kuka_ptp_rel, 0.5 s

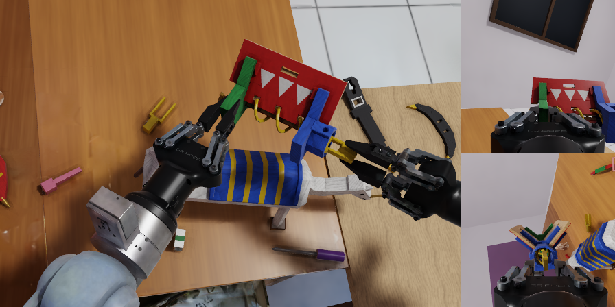R joints -43 37 -2 112 154 -15 20, 507 -37 283, 55 80 -24, -28 -9 -95, 31. L joints 39 -36 14 -105 -67 -4 -2, 585 107 262, 81 -57 -10, -53 -80 27, 14. Camera 294 213 872, 34 -16 -93, -6 -99 14

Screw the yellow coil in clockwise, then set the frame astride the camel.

R: PTP_REL {A1 2.70, A2 -2.47, A3 -3.99, A4 -0.30, A5 -45.68, A6 -6.82, A7 -18.56}
R: GRIP(31.5)
L: GRIP(0.0)
